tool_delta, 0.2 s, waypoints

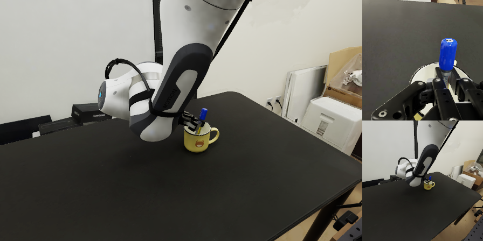R 72 401 610, 74 49 46, 54 -3 -84, 16. Camera 504, 1 54 84, 100 -2 0

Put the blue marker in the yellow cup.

R485499503501497503484
